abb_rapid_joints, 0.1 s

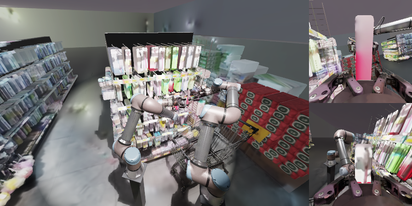R joints 80 -51 41 -25 -33 18, 640 -49 1219, -30 90 -32, 90 38 23, 55. L joints 66 -54 96 -219 -133 -164, 656 -45 1152, 39 -92 -5, -90 -38 -22, 80. Camera -466 0 1823, 81 23 -54, 27 -96 0
T_ROB_R: MoveAbsJ [80.1,-51.5,40.8,-24.7,-33.0,17.7], vmax, fine, tool0;
T_ROB_R: g_MoveTo 55.1;
T_ROB_L: MoveAbsJ [65.7,-54.3,96.3,-218.7,-132.7,-164.2], vmax, fine, tool0;
T_ROB_L: g_MoveTo 79.6;

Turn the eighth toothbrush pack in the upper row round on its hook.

T_ROB_R: MoveAbsJ [80.2,-55.2,47.3,-32.4,-28.7,24.6], vmax, fine, tool0;
T_ROB_R: g_MoveTo 15.2;
T_ROB_L: MoveAbsJ [68.2,-56.4,100.7,-220.6,-135.1,-163.9], vmax, fine, tool0;
T_ROB_L: g_MoveTo 79.4;
